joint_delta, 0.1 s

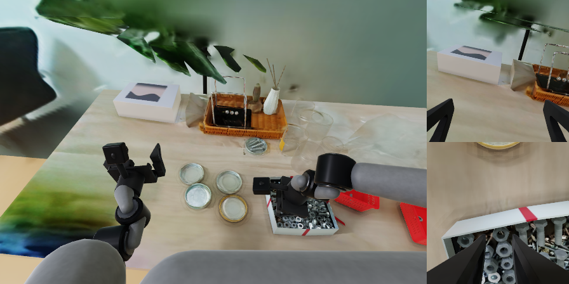R joints -34 62 -69 -129 7 57 -31, 347 -137 46, 4 17 -98, 98 -19 0, 26. L joints 48 20 15 -148 23 8 -3, 449 250 186, 100 0 0, 0 -99 15, 89. Torso joints 614. Base. Camera 66 60 614, 69 -1 -72, 0 -100 1

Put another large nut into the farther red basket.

R492498489507508497506501 L500500500500500500500499 B500500500
